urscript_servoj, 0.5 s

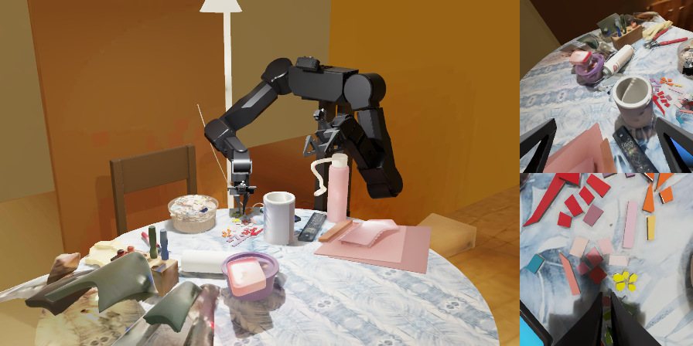R joints -51 17 77 -84 -54 -19 68, 463 -1 32, 22 20 -95, 71 -71 1, 8. L joints 5 -19 4 143 11 -6 -80, 356 243 284, 92 0 -39, -13 -94 -31, 99. Camera 1701 1209 811, -70 -63 -34, -67 74 0
servoj([-0.8932, 0.3029, 1.3438, -1.4598, -0.9424, -0.3244, 1.1931]) # right
rq_move(235) # right
servoj([0.0898, -0.3389, 0.0613, 2.4874, 0.1951, -0.1104, -1.3937]) # left
rq_move(2) # left

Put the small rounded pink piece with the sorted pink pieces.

servoj([-0.8752, 0.2809, 1.3556, -1.4320, -0.9406, -0.3191, 1.1796]) # right
rq_move(252) # right
